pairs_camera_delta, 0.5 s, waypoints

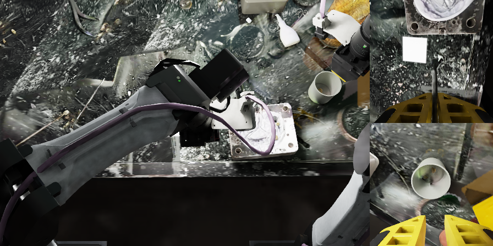R 323 -110 804, -2 33 94, 70 -67 25, 18. L 36 1 775, 19 15 97, 8 98 -17, 5. Camera 861, 0 -32 -95

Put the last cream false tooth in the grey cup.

R: position x=-22 y=+21 z=-6 rotation rx=-0.1 ry=-0.8 rz=-2.3 grip=+1 | L: position x=-57 y=-21 z=-5 rotation rx=+5.8 ry=+11.6 rz=-16.0 grip=-5
